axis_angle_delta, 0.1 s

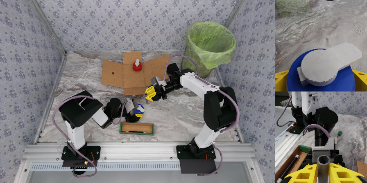R 254 -50 181, -28 93 -26, 96 28 -3, 13. L 240 -2 21, 29 -88 -38, -94 -33 5, 70. Camera -112 -1 853, 50 0 -87, 0 -100 -1

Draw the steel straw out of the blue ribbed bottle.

right position: -0.7 0.1 1.3; rotation: 0.85 -0.30 0.43 2.3; gripper: 0.0
left position: 0.1 0.3 0.7; rotation: 0.66 -0.72 0.23 2.2; gripper: 5.9
